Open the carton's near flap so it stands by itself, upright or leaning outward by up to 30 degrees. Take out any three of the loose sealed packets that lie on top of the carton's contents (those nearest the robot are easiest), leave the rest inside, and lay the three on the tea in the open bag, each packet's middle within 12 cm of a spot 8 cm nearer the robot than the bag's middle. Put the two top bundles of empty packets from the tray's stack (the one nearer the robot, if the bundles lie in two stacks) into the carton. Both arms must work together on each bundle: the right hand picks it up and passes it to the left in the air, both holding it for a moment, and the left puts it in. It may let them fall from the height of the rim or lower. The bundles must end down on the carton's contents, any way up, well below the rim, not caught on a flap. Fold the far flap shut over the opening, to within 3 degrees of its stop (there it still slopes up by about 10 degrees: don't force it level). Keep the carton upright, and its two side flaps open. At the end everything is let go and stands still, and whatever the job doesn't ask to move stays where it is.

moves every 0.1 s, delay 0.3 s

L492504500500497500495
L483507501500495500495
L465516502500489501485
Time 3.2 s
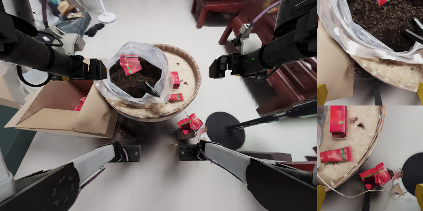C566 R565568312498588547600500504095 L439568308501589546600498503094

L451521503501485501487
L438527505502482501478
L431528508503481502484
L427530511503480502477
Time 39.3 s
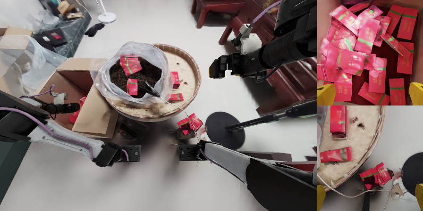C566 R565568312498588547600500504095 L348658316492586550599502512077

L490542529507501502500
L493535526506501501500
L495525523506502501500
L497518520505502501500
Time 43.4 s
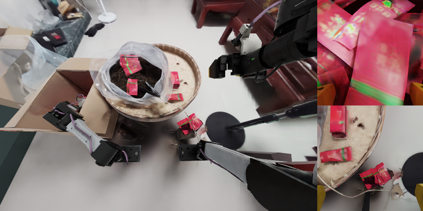C566 R565568312498588547600500504095 L339705335490581558599504511077

L501504497
L501504497
L501503498
L501503498
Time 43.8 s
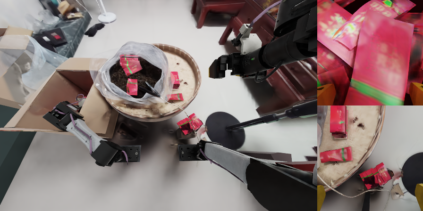C566 R565568312498588547600500504095 L339705335490581557599504512077

L501503498
L502503498
L501502498
L501502498
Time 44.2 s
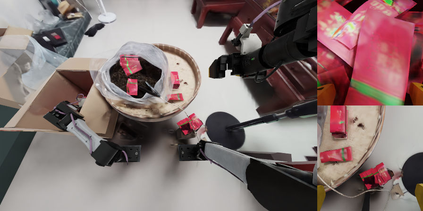C566 R565568312498588547600500504095 L339706335490582556599504512077

L502502498
L502502499
L502502499
L502502499
L502502499
L502502499
L502502499
L502502499
L502502499
L501502499
L501502499
L501502499500500499495
L502502499500500499495
L502502499500500499491
L503502499500500499491
L504502499500500498491
L504502499500500498491
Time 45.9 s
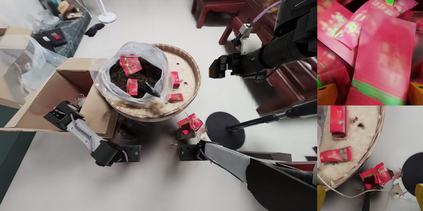C566 R565568312498588547600500504095 L339706335489582556599505512072

L504502499500500498491
L503502499500500499491
L503502499500500498491
L503502499500500498491
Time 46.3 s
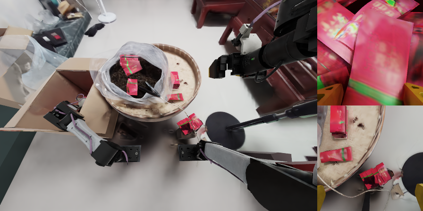C566 R565568312498588547600500504095 L338706335488582556599506512059

L503502499500500498491
L503502499499500499491
L503502499499500499491
L502502499499500499495
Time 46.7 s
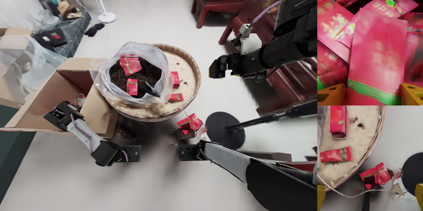C566 R565568312498588547600500504095 L338706335488581557599505512054

L502502498499500499495
L501501498499500499495
L502502498499500499506
L502502499
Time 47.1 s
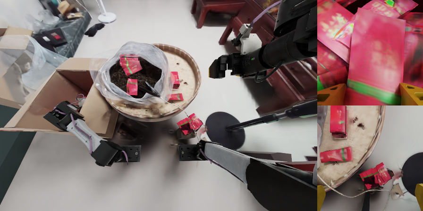C566 R565568312498588547600500504095 L339706335489581557599505512053

L502501499
L501501498
L501501498
L502501499
L502501499
L502492499
L501483499
L502472497
L502461497
L501446495500500501506
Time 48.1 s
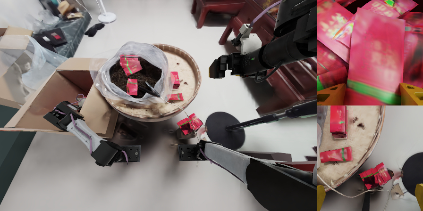C566 R565568312498588547600500504095 L339706335489581557599505512052

L496432495502500503500
L491411493503499506506
L480390497506500511500
L474374498509501515500
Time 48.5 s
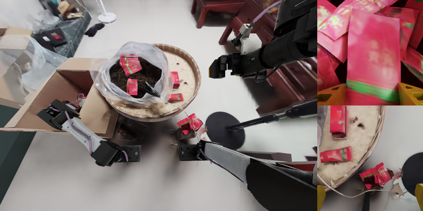C566 R565568312498588547600500504095 L347702331497585552599497511050

L472369497510502517500
L482376489510505516500
L493386481509508514500
L503395474508511511500
